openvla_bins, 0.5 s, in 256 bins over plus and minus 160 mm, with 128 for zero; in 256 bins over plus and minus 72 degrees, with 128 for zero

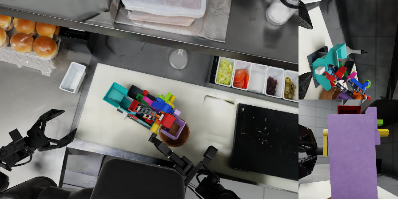R 17 153 909, -76 -63 16, 1 24 97, 18. L -294 73 940, 77 -50 39, 61 75 -24, 85. Camera 1110, 0 -24 -97

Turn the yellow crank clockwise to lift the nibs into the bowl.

109 117 126 128 128 128 17 128 128 128 128 128 128 229
